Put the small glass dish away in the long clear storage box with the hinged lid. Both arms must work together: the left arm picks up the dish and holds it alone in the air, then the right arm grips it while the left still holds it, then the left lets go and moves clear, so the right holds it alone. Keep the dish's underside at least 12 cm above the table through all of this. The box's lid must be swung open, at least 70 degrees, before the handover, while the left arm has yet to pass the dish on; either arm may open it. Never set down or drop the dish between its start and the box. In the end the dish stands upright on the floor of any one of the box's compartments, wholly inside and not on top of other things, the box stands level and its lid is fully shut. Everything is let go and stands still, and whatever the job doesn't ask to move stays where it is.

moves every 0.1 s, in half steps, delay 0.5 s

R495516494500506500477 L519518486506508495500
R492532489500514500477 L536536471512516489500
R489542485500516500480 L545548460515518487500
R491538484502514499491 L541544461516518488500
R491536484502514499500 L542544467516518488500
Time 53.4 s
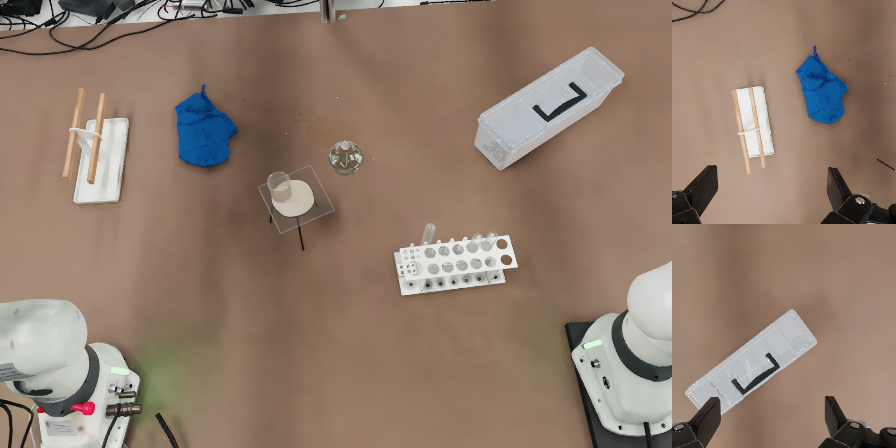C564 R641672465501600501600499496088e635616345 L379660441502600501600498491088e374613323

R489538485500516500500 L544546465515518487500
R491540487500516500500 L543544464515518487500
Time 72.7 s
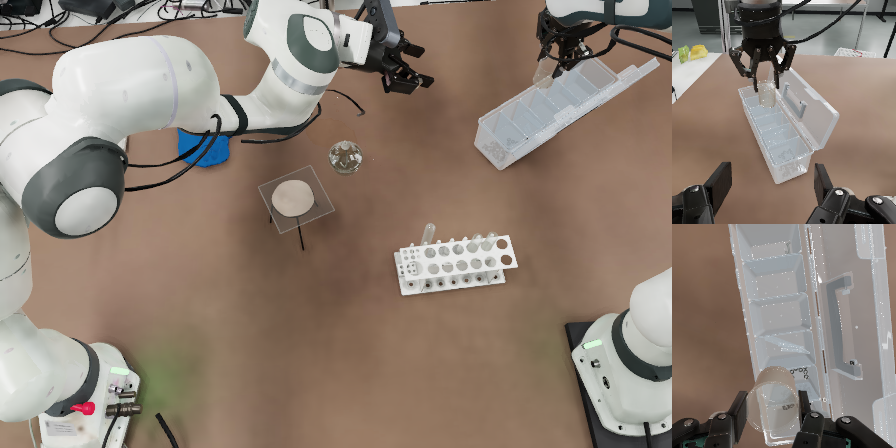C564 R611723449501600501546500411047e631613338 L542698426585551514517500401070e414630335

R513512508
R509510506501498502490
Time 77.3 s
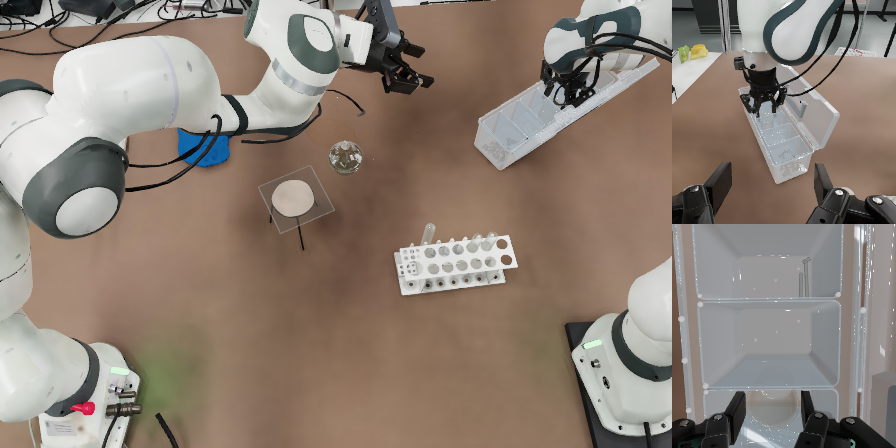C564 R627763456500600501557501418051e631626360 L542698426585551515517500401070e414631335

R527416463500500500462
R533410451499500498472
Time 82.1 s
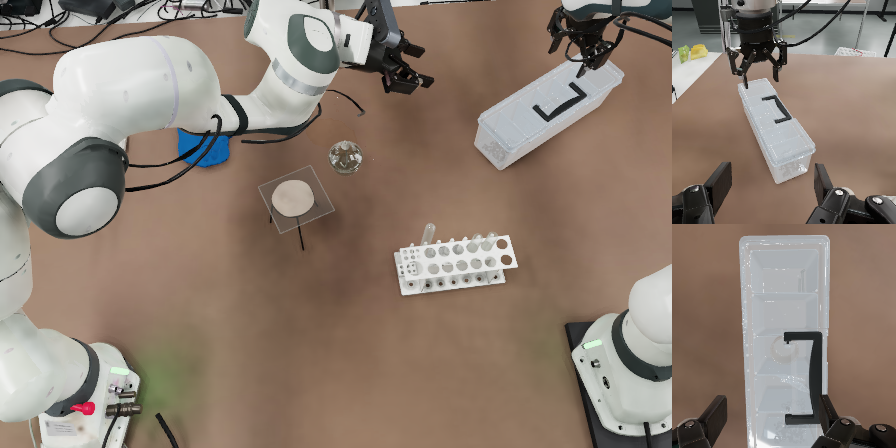C564 R622729455500600501556501417084e632616345 L542698426585551514517500401070e414631335

hold
hold
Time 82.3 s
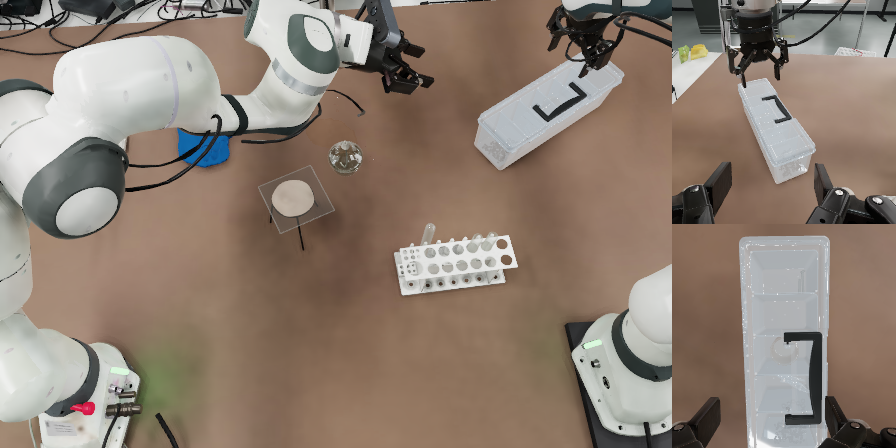C564 R622729455500600501556501417088e632616345 L542698426585551515517500401070e414631335

hold
hold
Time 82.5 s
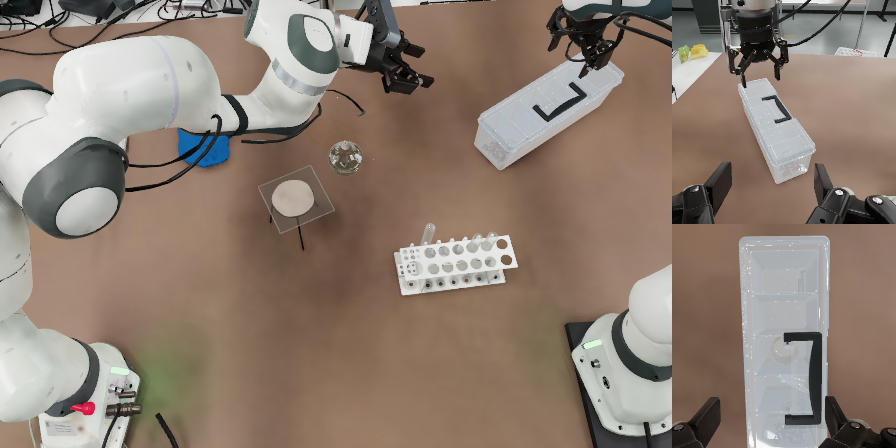C564 R622729455500600500556501417088e632616345 L542698426585551515517500401070e414631335

hold
hold
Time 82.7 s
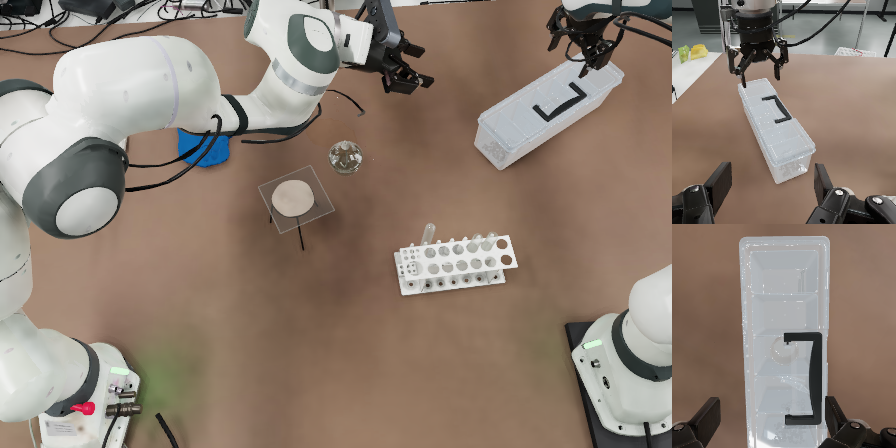C564 R622729455500600501556501417088e632616345 L542698426585551515517500401070e414631335

hold
hold
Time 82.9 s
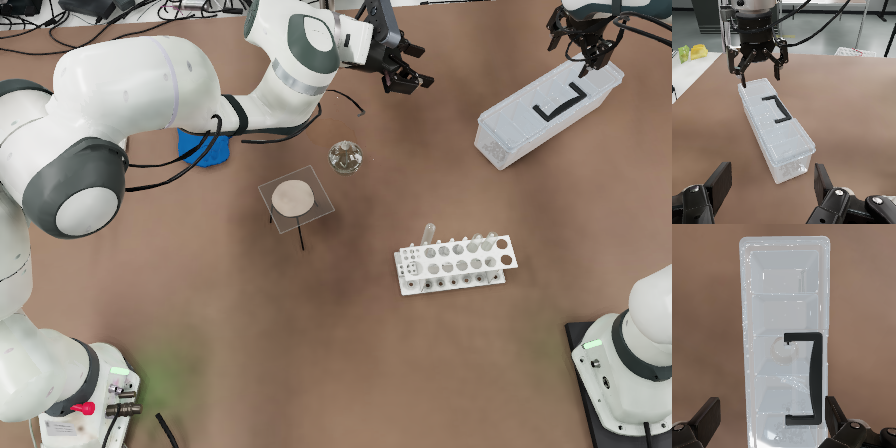C564 R622729456500600501556501417088e632616345 L542698426585551515517500401070e414631335

hold
hold
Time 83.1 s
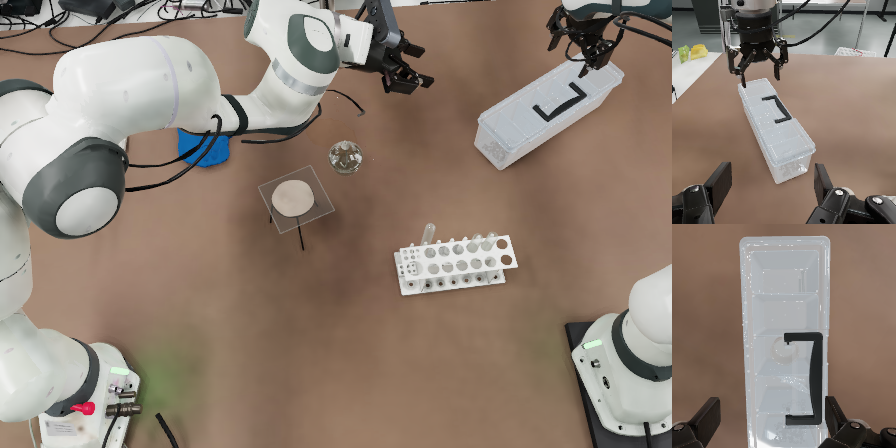C564 R622729456500600501556501417088e632616345 L542698426585551515517500401070e414631335

hold
hold
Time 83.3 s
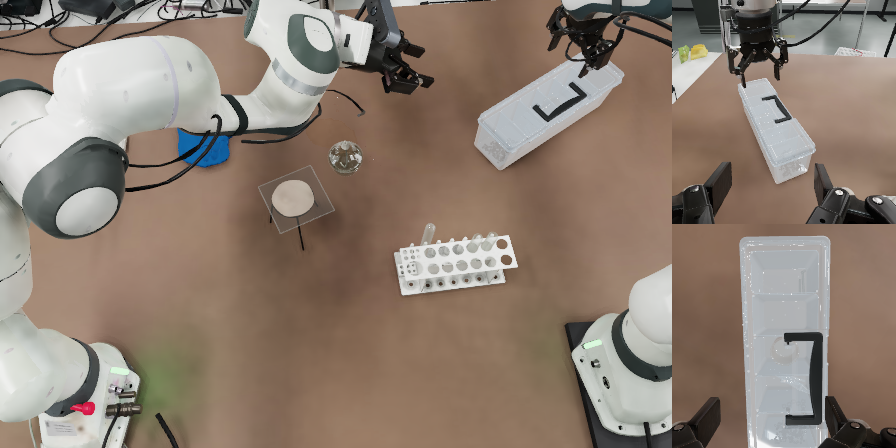C564 R622729456500600501556501417088e632616345 L542698426585551515517500401070e414631335

done
